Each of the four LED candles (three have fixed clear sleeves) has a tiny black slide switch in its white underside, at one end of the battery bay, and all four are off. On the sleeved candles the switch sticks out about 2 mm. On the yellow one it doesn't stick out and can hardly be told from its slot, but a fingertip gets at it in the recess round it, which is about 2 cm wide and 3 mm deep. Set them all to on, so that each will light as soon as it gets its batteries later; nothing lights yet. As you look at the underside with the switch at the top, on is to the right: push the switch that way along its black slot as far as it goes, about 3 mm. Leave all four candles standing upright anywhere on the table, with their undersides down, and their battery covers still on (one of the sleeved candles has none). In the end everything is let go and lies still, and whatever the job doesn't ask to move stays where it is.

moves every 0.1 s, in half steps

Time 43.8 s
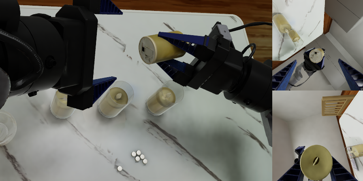C562 R551622326406501535493598479048e628610242 L535617318568555547490443582103e450588229

R490496499493502507490 L506500505499496494500
R492498499495502508490e510498501 L506500503498496496500
R492494501495502508490e512496501 L506502503498496496500
R490500499493500505490 L508502503499496494500
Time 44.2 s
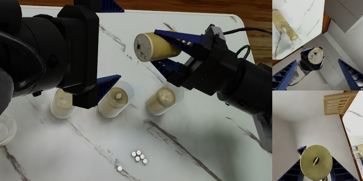C562 R549621326407497536488596475048e627610241 L536617319569553549485444582103e452590229

R492496499493502507490 L506504503497496494500e513516491
R490494501495502508490 L506506503497496494500
R494496499
Re512496501
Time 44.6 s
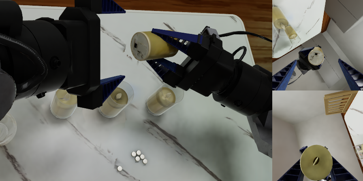C562 R548620326407495537484595473048e626610241 L537617319570552549483446582103e453592228

Re514496501
hold
hold
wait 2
L501496506503502508500
